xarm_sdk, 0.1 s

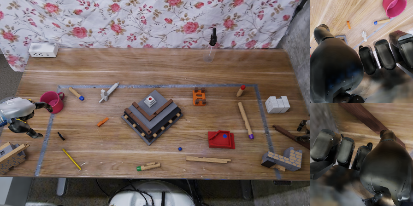R 525 -653 37, 15 21 -97, -82 57 0, 30, tips 1 -152 239, 1 -192 240, 9 -150 145, 31 -152 139, 49 -153 126. L 446 397 272, -2 -26 -97, 100 -7 0, 87, tips -44 124 228, -45 226 225, -17 159 128, 3 163 122, 21 171 111. Camera 109 -12 1041, 49 1 -87, 2 -100 0
right.set_servo_cartesian([525.3, -653.1, 37.4, 179.8, 15.0, -125.1])
right.set_gripper_position(270)
right.move_thumb(1.3, -152.0, 238.6)
right.move_index(1.3, -192.3, 240.2)
right.move_middle(9.1, -149.6, 144.9)
right.move_ring(30.6, -152.3, 138.6)
right.move_little(49.4, -152.6, 125.9)
left.set_servo_cartesian([446.3, 397.1, 272.2, -179.8, 15.1, 86.1])
left.set_gripper_position(781)
left.move_thumb(-43.6, 123.6, 228.5)
left.move_index(-45.4, 226.1, 225.5)
left.move_middle(-17.0, 158.7, 127.9)
left.move_ring(3.1, 162.6, 122.2)
left.move_little(20.6, 170.9, 110.8)

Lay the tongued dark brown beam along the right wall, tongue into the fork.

right.set_servo_cartesian([523.3, -654.2, 33.7, 179.9, 14.9, -125.2])
right.set_gripper_position(265)
left.set_servo_cartesian([446.4, 397.7, 273.4, -179.8, 15.0, 86.1])
left.set_gripper_position(806)
left.move_thumb(-43.5, 123.9, 228.5)
left.move_index(-45.2, 225.6, 225.6)
